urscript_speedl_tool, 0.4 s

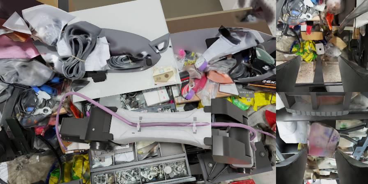R -60 677 121, -2 99 10, -15 -10 98, 49. L -346 571 107, -10 67 73, 98 -5 17, 68. Camera 1916, -3 93 37, 100 4 0

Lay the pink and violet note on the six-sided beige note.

speedl(in_tool([-0.002, 0.002, 0.004, 0.00, -0.01, 0.02]), a=5) # right
rq_move(141) # right
speedl(in_tool([0.000, 0.000, 0.000, 0.00, 0.00, 0.00]), a=5) # left
rq_move(54) # left
